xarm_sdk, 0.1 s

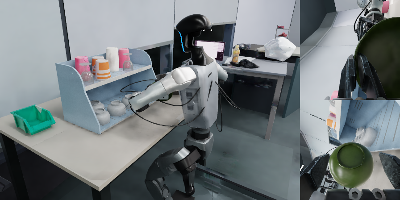R 234 -188 128, 62 79 4, 33 -21 -92, 83. L 212 -75 167, -5 -97 22, 13 -23 -97, 4. Camera -343 922 528, 49 -78 -37, -85 -53 0
right.set_servo_cartesian([233.9, -188.0, 128.0, -87.7, -22.8, -39.0])
right.set_gripper_position(849)
left.set_servo_cartesian([211.8, -75.1, 167.3, -77.1, 7.8, 179.0])
left.set_gripper_position(42)

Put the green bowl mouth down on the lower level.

right.set_servo_cartesian([234.2, -171.7, 128.4, -86.8, -23.6, -39.7])
right.set_gripper_position(846)
left.set_servo_cartesian([211.9, -75.1, 167.3, -77.1, 7.8, 179.0])
left.set_gripper_position(0)
